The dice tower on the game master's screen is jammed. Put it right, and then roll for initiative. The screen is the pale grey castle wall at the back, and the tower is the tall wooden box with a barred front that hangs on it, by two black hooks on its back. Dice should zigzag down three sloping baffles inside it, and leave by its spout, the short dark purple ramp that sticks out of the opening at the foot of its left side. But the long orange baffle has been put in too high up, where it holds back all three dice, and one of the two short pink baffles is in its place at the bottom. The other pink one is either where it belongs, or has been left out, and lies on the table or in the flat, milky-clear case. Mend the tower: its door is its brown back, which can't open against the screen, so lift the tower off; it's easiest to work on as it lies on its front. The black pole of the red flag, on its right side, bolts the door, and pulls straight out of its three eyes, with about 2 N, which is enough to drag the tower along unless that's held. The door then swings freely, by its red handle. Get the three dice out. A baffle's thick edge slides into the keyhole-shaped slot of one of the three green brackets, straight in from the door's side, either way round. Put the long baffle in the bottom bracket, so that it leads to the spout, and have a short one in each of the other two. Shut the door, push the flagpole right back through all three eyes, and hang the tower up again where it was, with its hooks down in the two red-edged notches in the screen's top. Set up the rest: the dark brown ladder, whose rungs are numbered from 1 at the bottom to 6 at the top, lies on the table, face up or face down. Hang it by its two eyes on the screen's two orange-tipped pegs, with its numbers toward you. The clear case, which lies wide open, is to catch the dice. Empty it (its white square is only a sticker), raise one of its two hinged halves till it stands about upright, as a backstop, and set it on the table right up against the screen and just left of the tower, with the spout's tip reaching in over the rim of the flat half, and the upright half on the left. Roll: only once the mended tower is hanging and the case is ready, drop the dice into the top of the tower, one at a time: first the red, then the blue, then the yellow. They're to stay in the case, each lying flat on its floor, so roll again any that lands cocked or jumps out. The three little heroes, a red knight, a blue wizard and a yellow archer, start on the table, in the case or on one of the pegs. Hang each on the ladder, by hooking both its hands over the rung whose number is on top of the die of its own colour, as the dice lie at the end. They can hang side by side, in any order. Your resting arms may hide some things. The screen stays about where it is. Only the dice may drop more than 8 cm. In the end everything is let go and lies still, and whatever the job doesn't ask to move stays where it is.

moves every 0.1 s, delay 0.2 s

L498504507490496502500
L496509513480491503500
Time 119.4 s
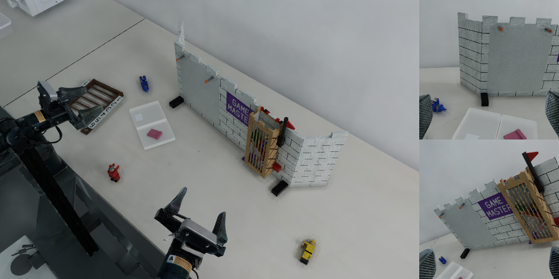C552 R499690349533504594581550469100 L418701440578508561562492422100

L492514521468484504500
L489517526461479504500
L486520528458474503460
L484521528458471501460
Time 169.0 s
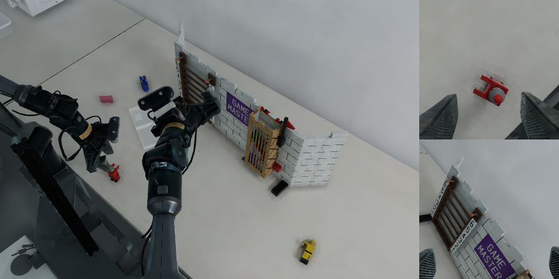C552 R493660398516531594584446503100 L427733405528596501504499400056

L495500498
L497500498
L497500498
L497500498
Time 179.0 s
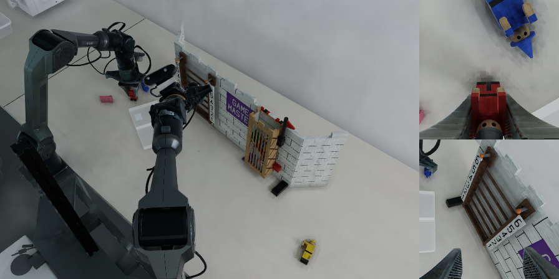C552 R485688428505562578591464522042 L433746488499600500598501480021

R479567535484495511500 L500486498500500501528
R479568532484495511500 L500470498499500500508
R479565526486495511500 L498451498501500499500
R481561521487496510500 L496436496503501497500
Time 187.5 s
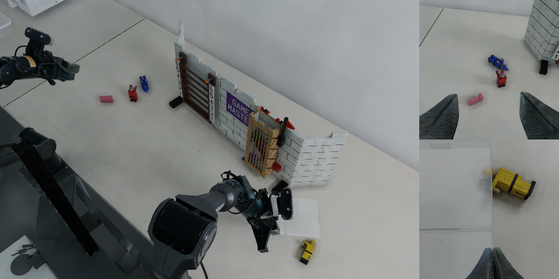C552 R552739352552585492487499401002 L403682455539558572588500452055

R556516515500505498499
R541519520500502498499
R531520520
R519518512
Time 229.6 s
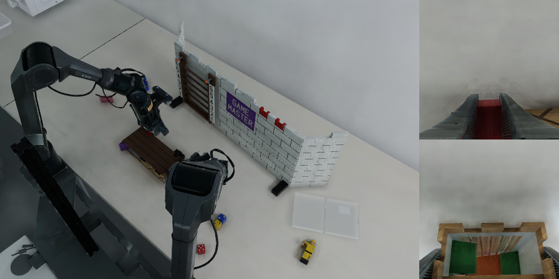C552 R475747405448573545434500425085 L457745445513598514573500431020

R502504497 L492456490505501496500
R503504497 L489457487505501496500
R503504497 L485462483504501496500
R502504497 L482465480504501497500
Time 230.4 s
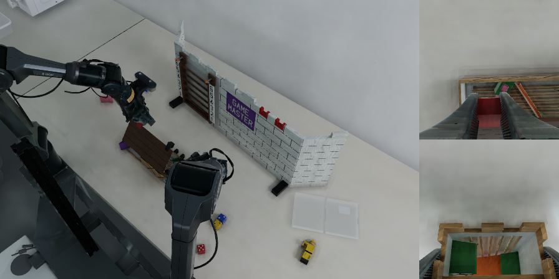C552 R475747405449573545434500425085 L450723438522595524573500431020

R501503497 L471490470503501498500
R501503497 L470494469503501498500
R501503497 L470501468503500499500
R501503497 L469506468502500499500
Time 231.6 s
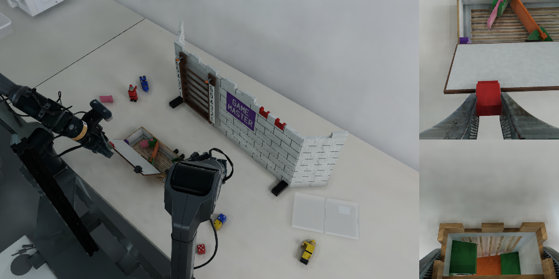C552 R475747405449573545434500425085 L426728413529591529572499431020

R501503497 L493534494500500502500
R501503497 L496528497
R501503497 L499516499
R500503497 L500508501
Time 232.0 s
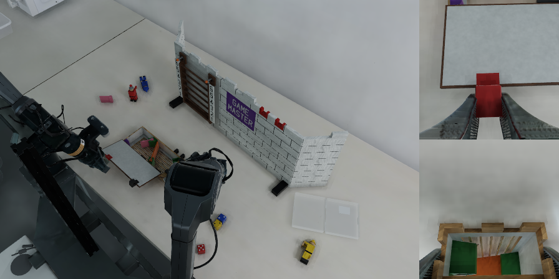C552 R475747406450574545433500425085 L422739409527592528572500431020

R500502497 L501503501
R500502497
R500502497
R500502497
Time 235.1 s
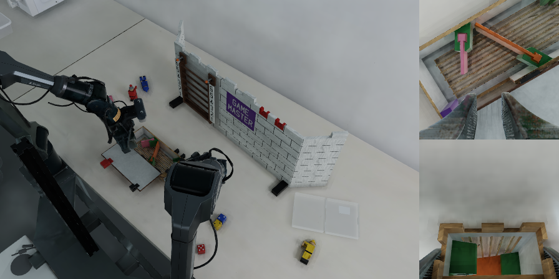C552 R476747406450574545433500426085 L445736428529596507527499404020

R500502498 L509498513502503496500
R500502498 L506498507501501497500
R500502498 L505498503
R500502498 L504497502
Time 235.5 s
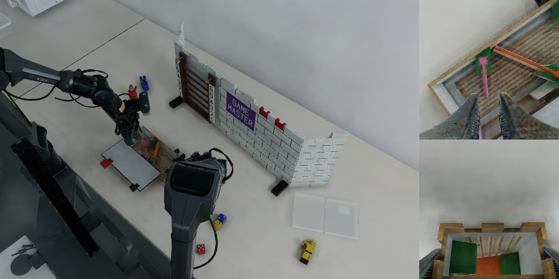C552 R476747406450574545433500426085 L447736433532595508522501402019

R500502498 L504498502
R500502497 L504497502
R500502498 L503498502
R500502498 L502499501
R500501498
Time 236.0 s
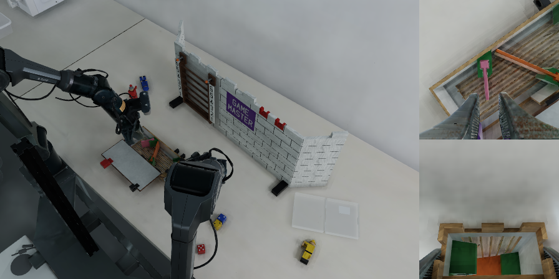C552 R476747406450574545433500426085 L448736433533594508523500403019

R500502498
R500502498
R500502498
R500502497
R499502497 L501512501
R500502498 L502524502500501499500
R500501498 L501528501
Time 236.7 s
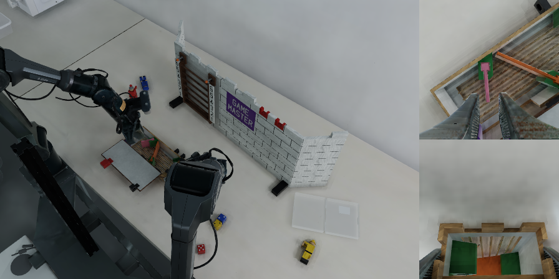C552 R476747406450574545433500426085 L449736433534594508523500403019

R500501498 L498527500
R500502498 L497523499
R500502498 L497521499
R500502498 L496514499
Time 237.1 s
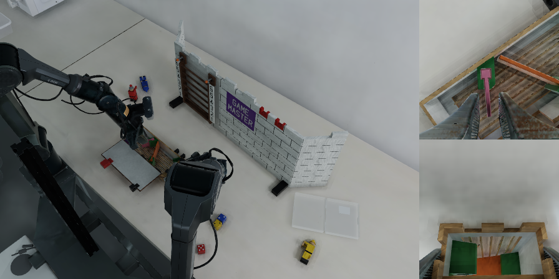C552 R476747406450574545433500426085 L450744434535593508522500402019

R500502498 L496509499
R500502498 L495504498
R500502498 L495504498
R500502498 L495504498
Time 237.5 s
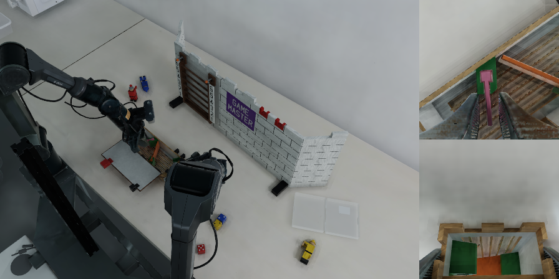C552 R476747406450574545433500426085 L451747434536593508522500402019

R500502498 L495503498
R499502497 L496503498
R500502497 L497502499
R500502498
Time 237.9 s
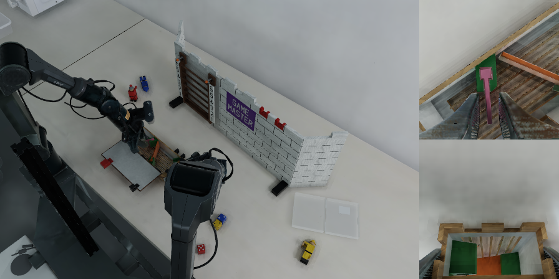C552 R476747406450574545433500426085 L450747434535593508522500402019

R500501498
R500501498
R500502498
R500501498
R500501498 L500500500499500500481
R500501498 L500500500499500500481
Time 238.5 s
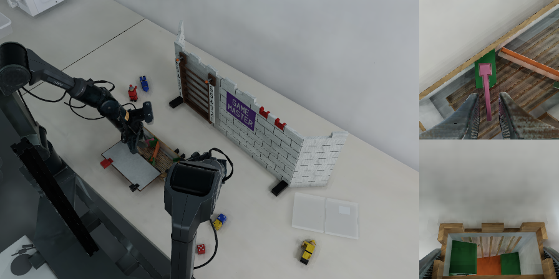C552 R476747406450574545433500426085 L449748434534594508522500402019

R500502498 L500500500500500500494
R499502498
R500501498
hold
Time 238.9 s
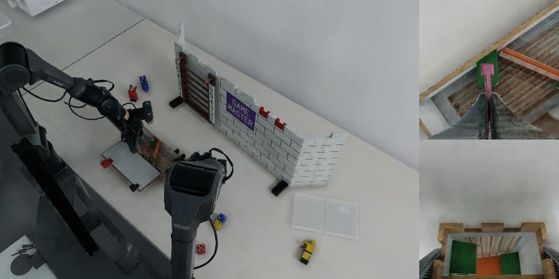C552 R476747406450574545433500426085 L449748434535594507523499403004

L500492499
L500485499
L500478499
L501474500
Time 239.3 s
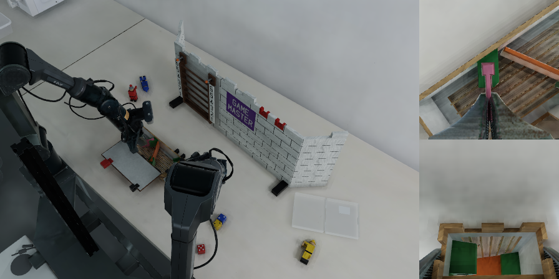C552 R476747406450574545433500426085 L449747434534594508523500403004

L500471500
L500468500
L516472489
L532477479
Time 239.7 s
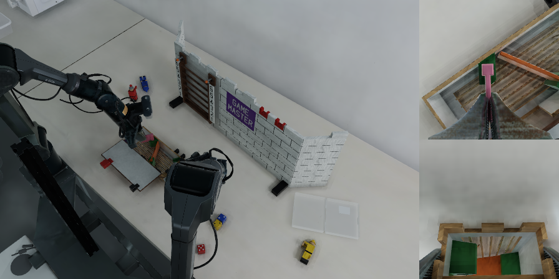C552 R476747406450574545433500426085 L449739434534594507522500402004

L543484469
L546490464
L538495465
L531496469
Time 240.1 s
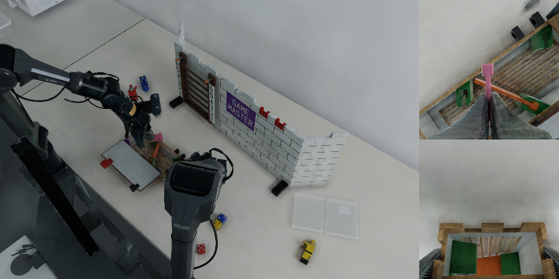C552 R476747406450574545433500426085 L461734425535594508522500402004

L520499478
L513502484
L507505489
L504506492
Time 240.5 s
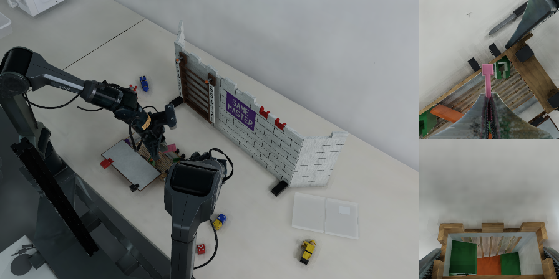C552 R476747406450574545433500426085 L469734417534594508522500403004

L504503495
L504500498
L503499499
L502498499
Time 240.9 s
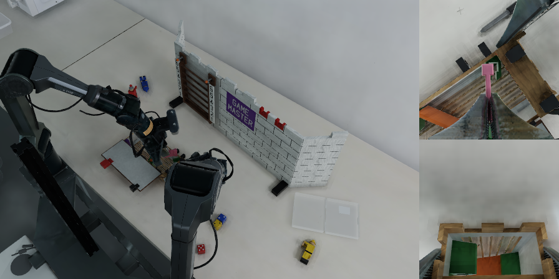C552 R476747406450574545433500426085 L469736415533594508523500403004

L502499499
L502499499
L502499499
hold
hold
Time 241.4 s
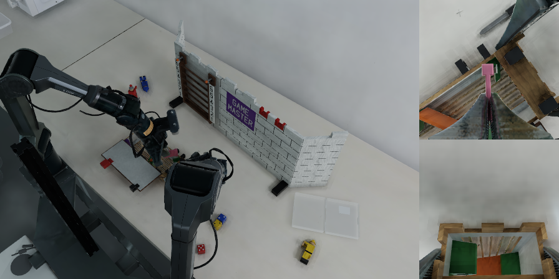C552 R476747406450574545433500426085 L470736415534594508523500403004

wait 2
L500502499499500499498
L500504497
L499506496
L499507496
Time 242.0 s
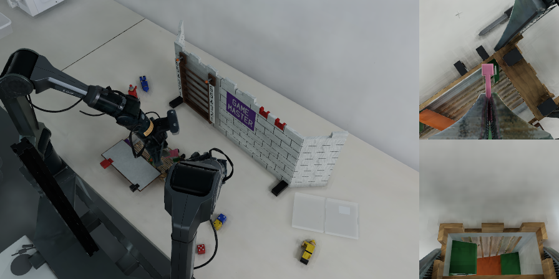C552 R476747406450574545433500426085 L470736415535593508522500403004

L499508497
L499508498
L499506499
L499503500
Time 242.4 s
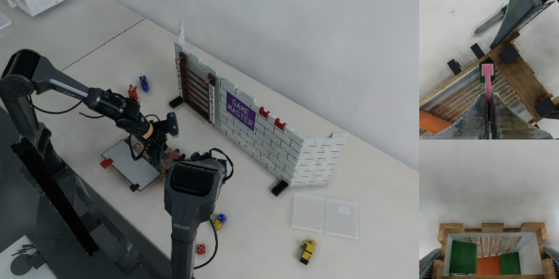C552 R476747406450574545433500426085 L470738413535593507523499403004

hold
hold
hold
L499502502
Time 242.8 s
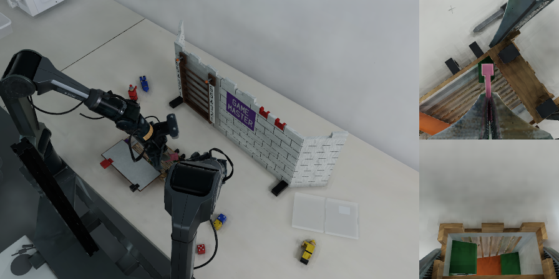C552 R476747406450574545433500426085 L470739413535593507523499403004

L499503503
L499502503
L500501502
hold
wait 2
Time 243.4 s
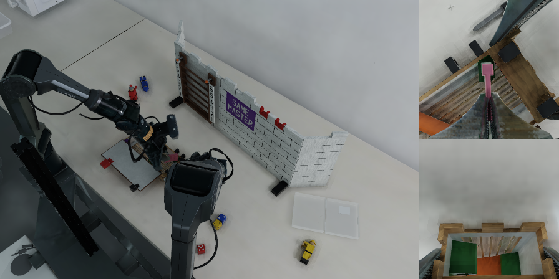C552 R476747406450574545433500426085 L469740413535593507522499403004

L500500502
L500500503
hold
hold
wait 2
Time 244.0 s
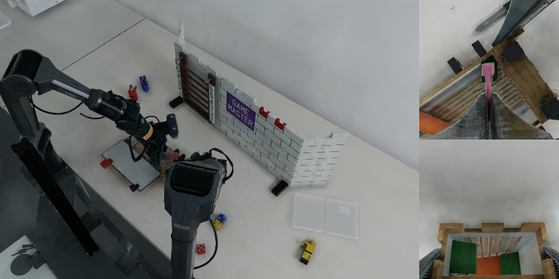C552 R476747406450574545433500426085 L469740414535593508522500402004

L501500497
L502499496
L502499496
L501499497
L502498497
L502498497
L502498497
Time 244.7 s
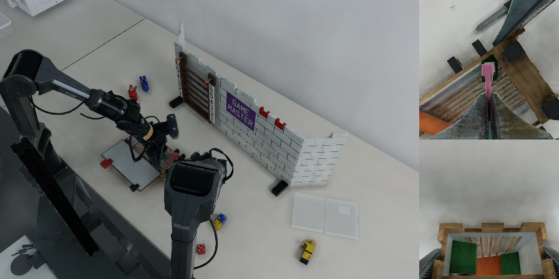C552 R476747406450574545433500426085 L469740414535594508523500403004

L502498497
L501498498
hold
hold
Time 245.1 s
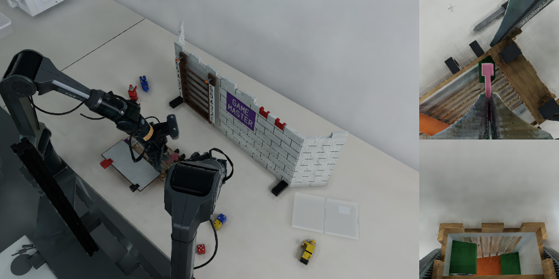C552 R476747406450574545433500426085 L470740413535593507523499403004

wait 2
L499501502
L498501503
L498503503
L498504503
L498506502
L498509501
L498508501
L498507502
L497507502
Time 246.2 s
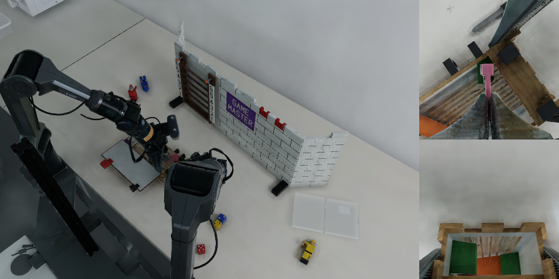C552 R476747406450574545433500426085 L470740413536593507522499403004

L497506502
L497507502
L497507502
L497506502
L496506501
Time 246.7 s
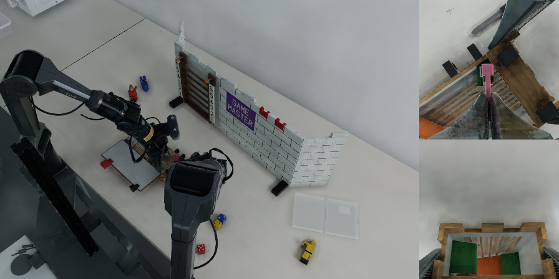C552 R476747406450574545433500426085 L471740413536593507522499403004

L496506501
L496506501
L496506501
L496506501
L496506501
L496498501500499502498
L496491501
L495484506
L496477510
L499480508
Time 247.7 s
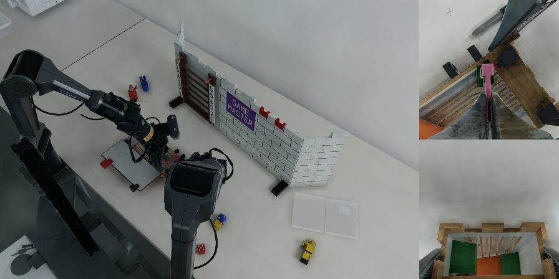C552 R476747406450574545433500426085 L470740414535593508523500403004

L503484504
L503492498
L503496495
L504496495
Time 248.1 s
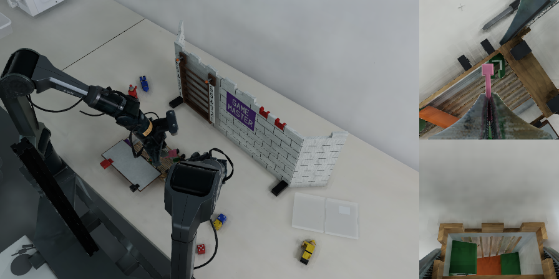C552 R476747405450574545433500425085 L468738416533594508523501403004

L503496496
L503496497
L503496498
L503495498
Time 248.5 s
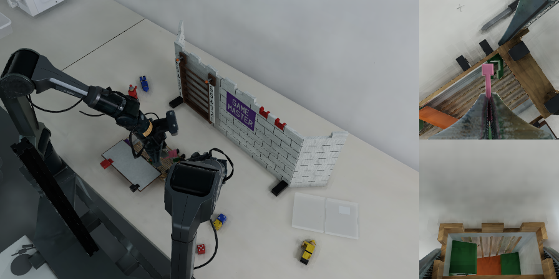C552 R476747405450574545433500425085 L469738415533594508523500403004

L503495498
L503496498
L502496499
L502496499
L502496500
L502496500
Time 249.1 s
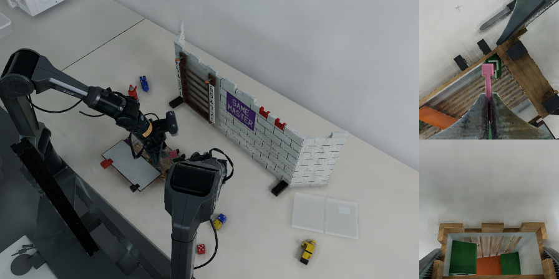C552 R476747405450574545433500425085 L469738415534594508523500403004

L502497500
L502498500
L501498500
hold
hold
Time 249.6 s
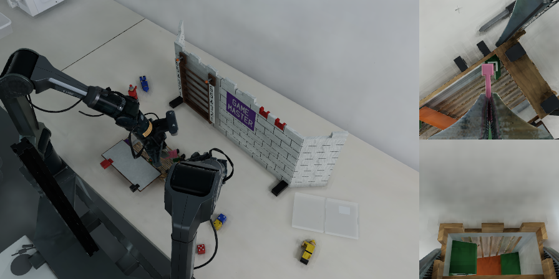C552 R476747405450574545433500425085 L469737415534594508523499403004

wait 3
L501503498
L502504495
L502507496
L501510497
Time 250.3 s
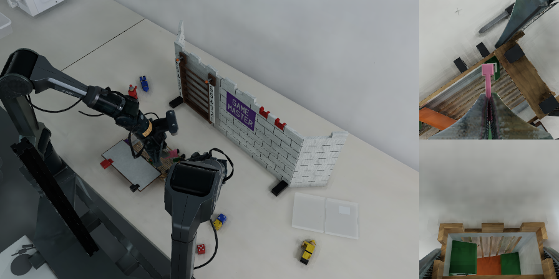C552 R476747405450574545433500425085 L469737414535593508523499403004

L500510499
L498509500
L497508500
L496508500
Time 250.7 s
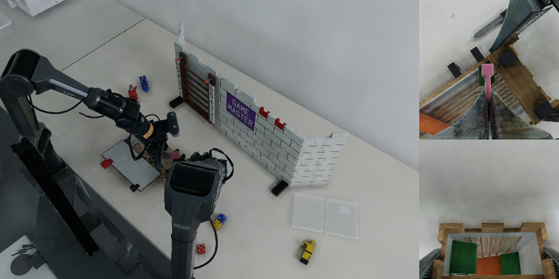C552 R476747405450574545433500425085 L471737413537593508523499403004

L496508500
L496508500
L496507500
L497505500
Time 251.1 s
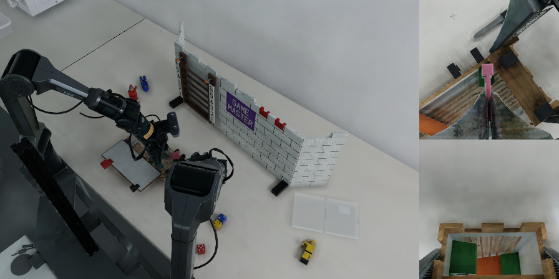C552 R476747405450574545433500425085 L471738413536593508523499403004

L498502500
hold
hold
hold
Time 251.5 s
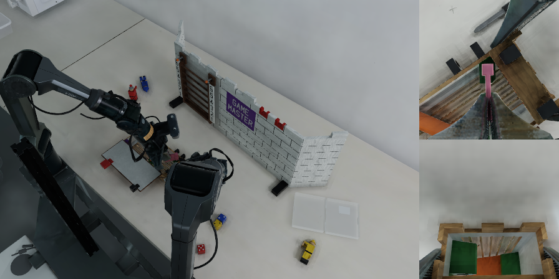C552 R476747405450574545433500425085 L470739413535593508523499403004

L500501500
L500502500
L500504500
L500505500
L500506500
L500507500
L500506500
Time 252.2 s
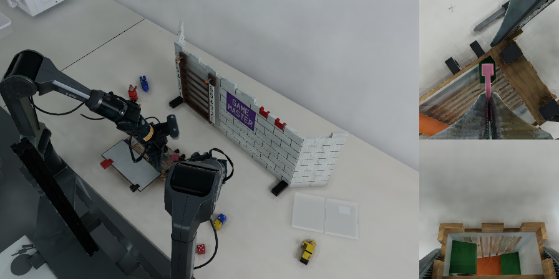C552 R476747405450574545433500425085 L470740413535593508523499403004

L499504500
L499502500
hold
hold
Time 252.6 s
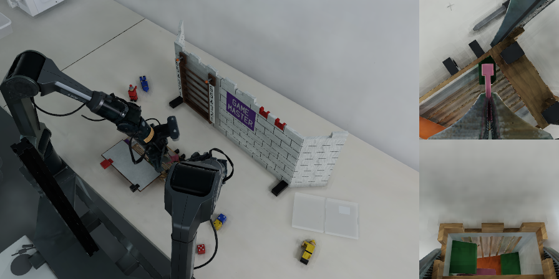C552 R476747405450574545433500425085 L470742413535593508523499403004

L499508500
L499515500
L499519500
L499519500
L499513500
